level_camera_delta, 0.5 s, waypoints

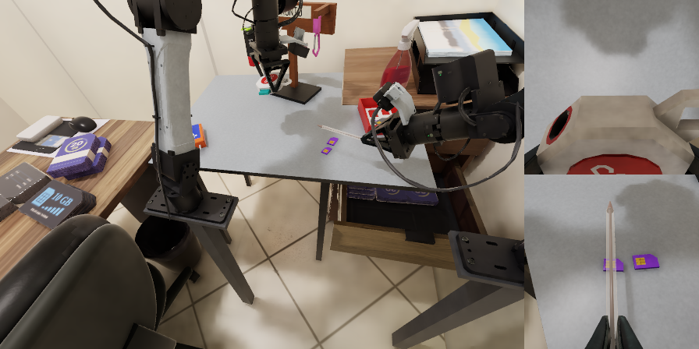R 188 363 416, -65 55 52, 63 0 78, 7. L -19 295 608, -5 100 -7, 32 -5 -95, 72. Camera 438, -10 73 68, 99 14 0

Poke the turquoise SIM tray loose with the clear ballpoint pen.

R443492544501524501493 L492509499497473500459
